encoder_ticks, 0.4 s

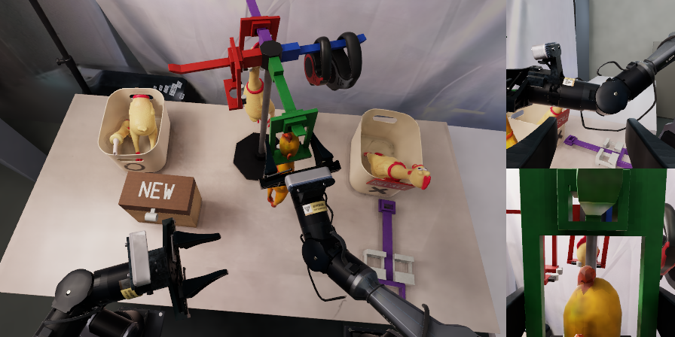R joints 45 85 -49 37 -47 -32, 377 -50 379, 93 33 16, 33 -94 3, 88. L joints -18 45 -30 78 -56 -77, 139 69 386, 33 -94 8, -94 -33 -1, 54. Camera 53 10 902, 44 2 -90, 9 -100 2
2555,3020,1489,2467,1515,1686,88,1839,2566,1711,2930,1407,1175,54

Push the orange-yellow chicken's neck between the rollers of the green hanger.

2540,3057,1475,2435,1476,1721,46,1839,2566,1711,2930,1407,1175,55
